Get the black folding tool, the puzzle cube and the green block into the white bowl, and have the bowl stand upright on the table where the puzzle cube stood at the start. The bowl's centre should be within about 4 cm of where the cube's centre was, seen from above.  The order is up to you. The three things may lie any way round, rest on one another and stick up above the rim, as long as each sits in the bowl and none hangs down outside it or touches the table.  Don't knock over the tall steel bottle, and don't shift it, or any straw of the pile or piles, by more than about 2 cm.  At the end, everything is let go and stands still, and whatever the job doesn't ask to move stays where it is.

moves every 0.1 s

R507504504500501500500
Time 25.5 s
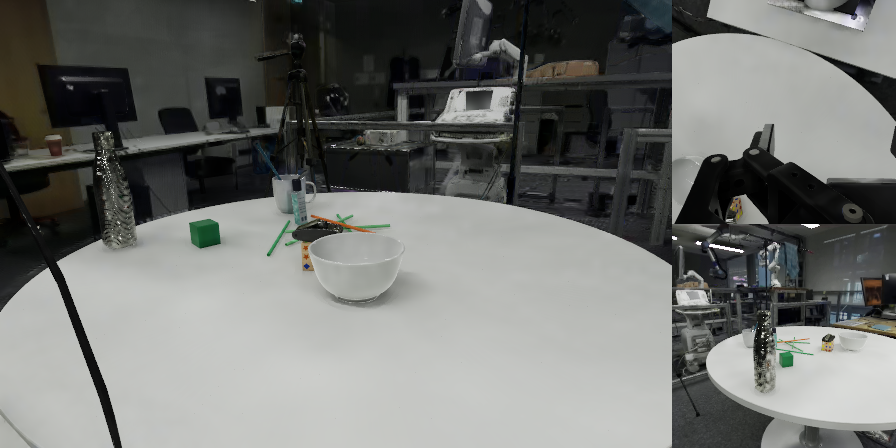C516 R391484387517595473408525530088e354422290

R513507508501503500500
R530516518502507500500
R545524526503511499500
R560532533503517499500
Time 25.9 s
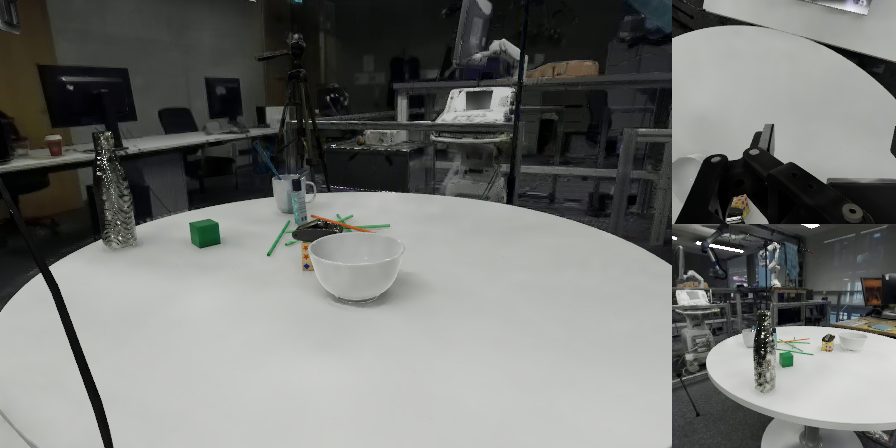C516 R398488392516596475410524536088e355419295

R569537538504521499500
R572539542504525499500
R574539544505527499500
R573537546505529499500
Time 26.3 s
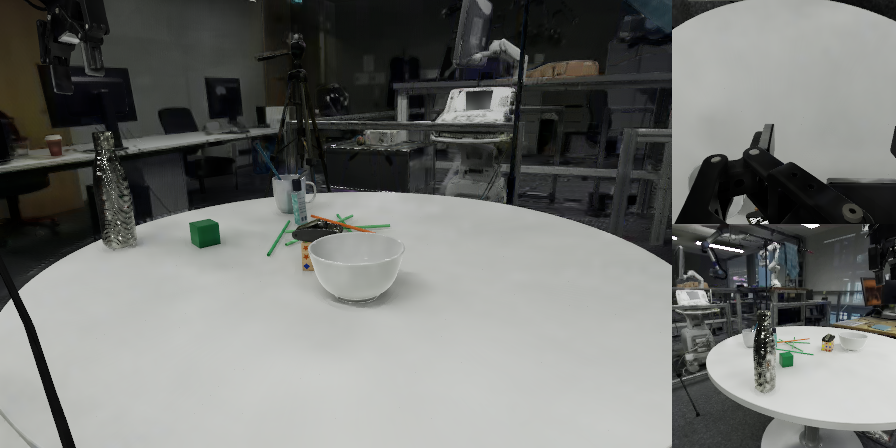C516 R418500403510597478422522558088e362414311

R574535548506531499500
R574535549506533499500
R575535549507533499500
R576536549507534499500
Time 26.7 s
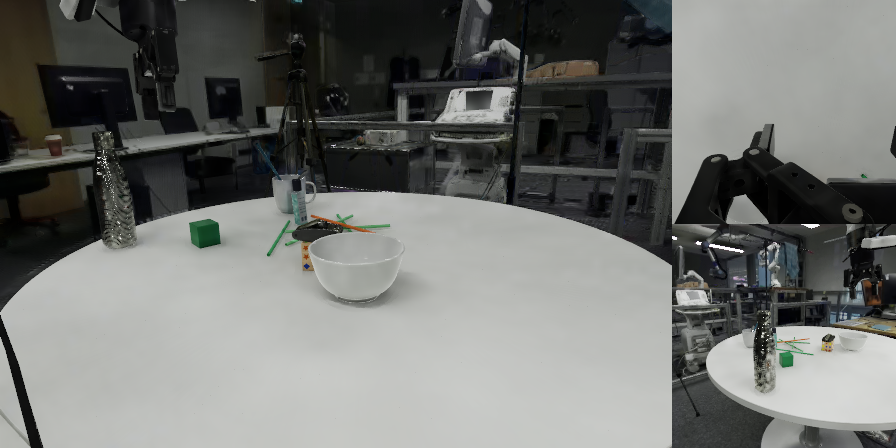C516 R438511416504598483445516582088e376412328

R576536549507534498500
R577537549506534498500
R577537550506533498500
R577537550506532499500
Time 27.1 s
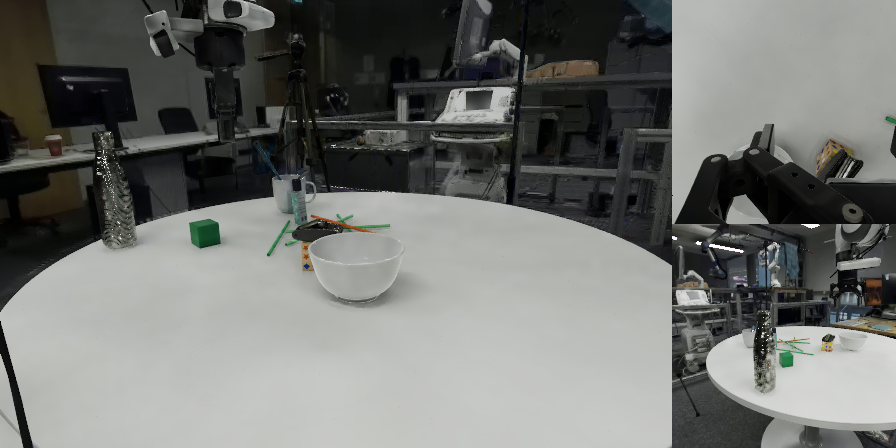C516 R459523428500599490476510596088e394416342

R578537550506531499500
R578540549506529499500
R577543549506527498500
R566549543505523499500
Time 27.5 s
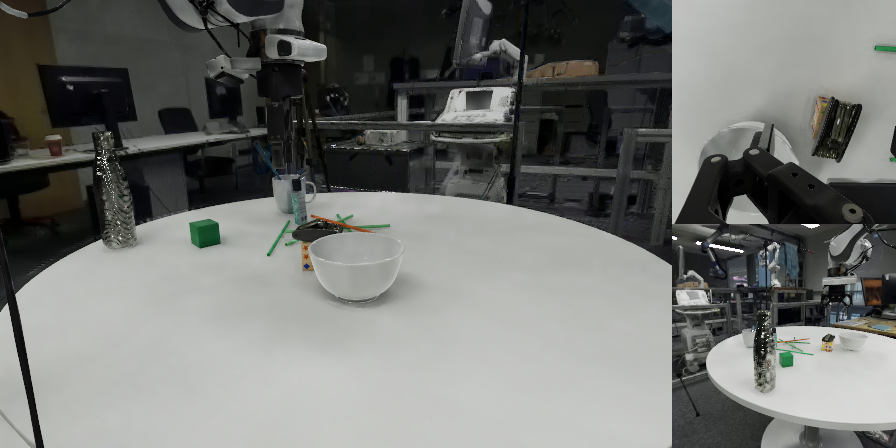C516 R479535441499600496504504600088e410425355

R556553538504520499500
R538547527503514499500
R525538520502510499500
R515521513501506499500
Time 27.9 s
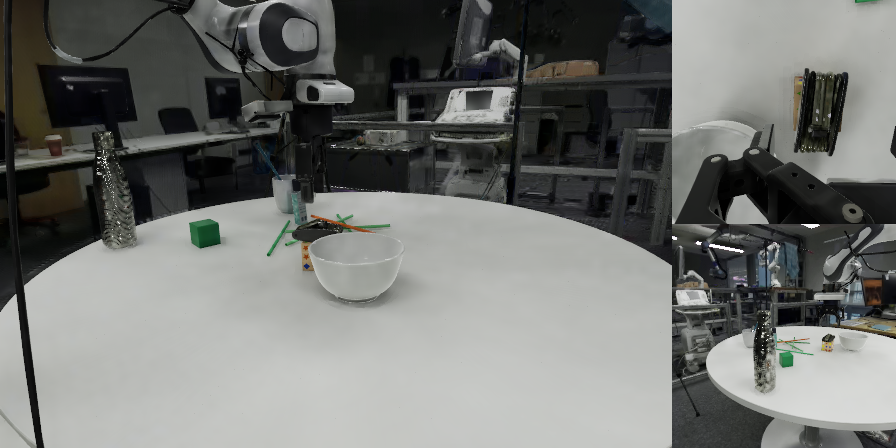C516 R489550447499600499518501598088e420436363

R509506509501504499500
R507497507501503498500
R506494505
R505495504
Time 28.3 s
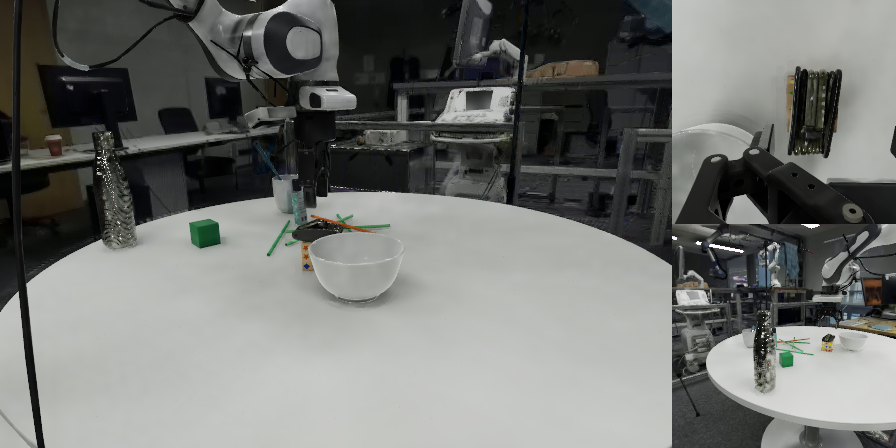C516 R490552449499600500520501598088e421438364

R504496502
R503497502
R502498501
hold
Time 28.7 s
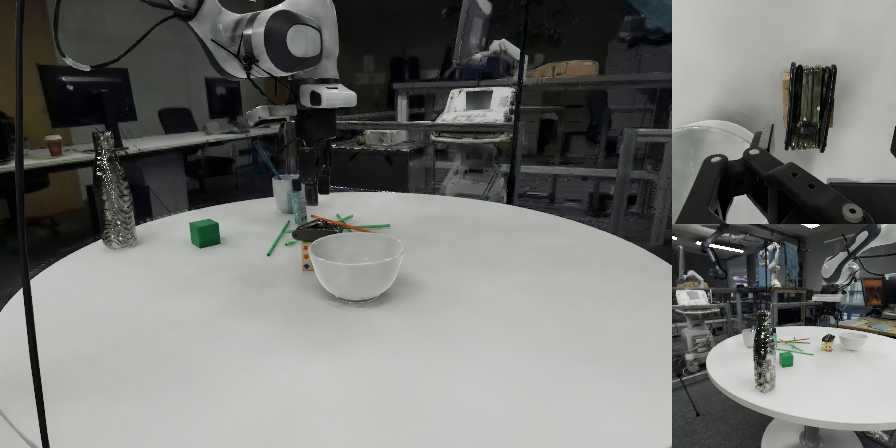C516 R491551449500600500521500598088e421438364

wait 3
R498507496500501501500
R498513492500503501500
R497526491500504501500
R496537490500505500500
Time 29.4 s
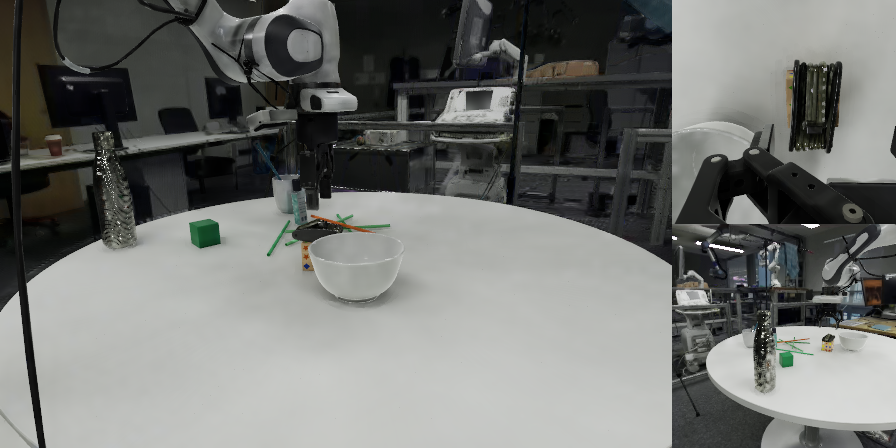C516 R492554448500600500523500597088e421438365

R496537493500504501500
R496533496
R496521498500501501460
R497511499501501500460
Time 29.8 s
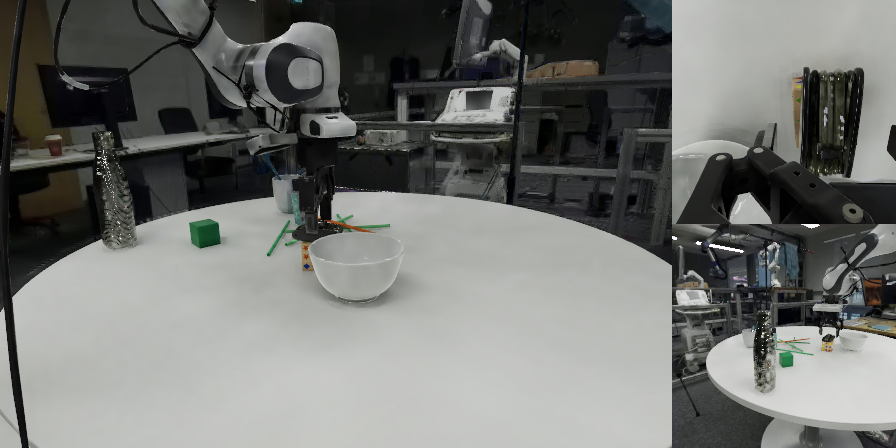C516 R491563447500600499526501597079e423441366

R497504499501500500460
R497501499500500500460
R496501498500500500460
R496501498500500500460
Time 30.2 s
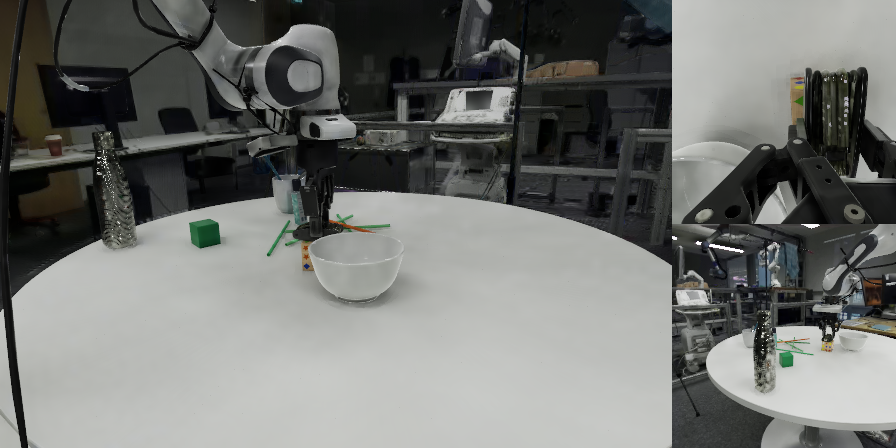C516 R491563447500600500526500597042e423441367

R497501498500500501460
R497501498500500501460
R497501498500500501460
R497501498
R497501498
R497501498
